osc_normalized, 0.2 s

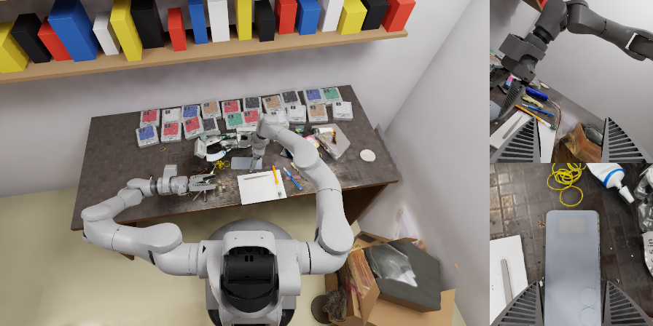R 613 -19 27, 1 19 -98, 100 -5 0, 82. L 412 162 185, 11 -99 -2, -83 -10 55, 86. Camera -174 -2 1274, 53 1 -85, -1 -100 -2

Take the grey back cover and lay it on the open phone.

[0.001, 0.001, 0.002, 0.000, 0.000, 0.000, -0.39, 0.000, 0.000, 0.000, 0.000, 0.000, 0.000, -0.47]
